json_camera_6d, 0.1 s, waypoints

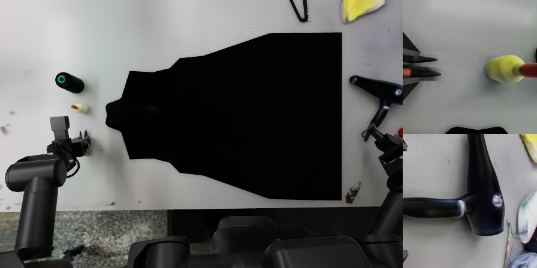R 754 -22 964, 21 -65 73, 91 41 10, 106. L -467 25 910, -10 -26 96, 99 -7 9, 26. Camera 968, 9 0 -100
{"right": {"position": [0.754, -0.022, 0.964], "rotation": [0.362, -0.638, -0.680, 0.908, 0.407, 0.101], "gripper": 0.106}, "left": {"position": [-0.467, 0.025, 0.910], "rotation": [-0.043, -0.962, -0.268, 0.994, -0.069, 0.086], "gripper": 0.026}}

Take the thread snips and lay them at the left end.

{"right": {"position": [0.760, -0.021, 0.967], "rotation": [0.360, -0.635, -0.684, 0.903, 0.422, 0.084], "gripper": 0.107}, "left": {"position": [-0.469, 0.024, 0.917], "rotation": [-0.041, -0.962, -0.269, 0.994, -0.067, 0.087], "gripper": 0.000}}
